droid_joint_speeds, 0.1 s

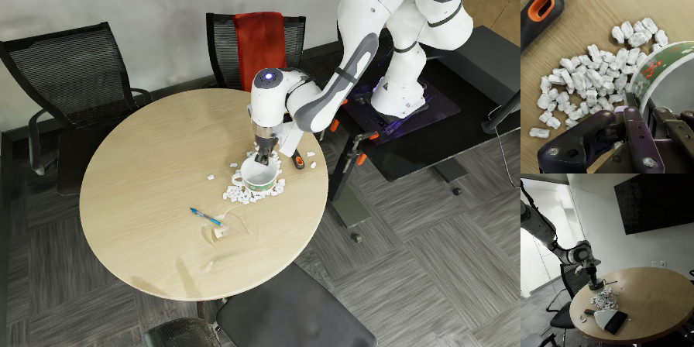R joints 27 31 -19 -114 14 142 47, 599 79 114, -2 -1 -100, 77 64 -2, 10. Camera 864 583 897, -24 -50 -83, -90 43 0

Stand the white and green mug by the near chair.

[0.24, -0.12, 0.01, -0.22, -0.04, 0.11, 0.25, 1.00]
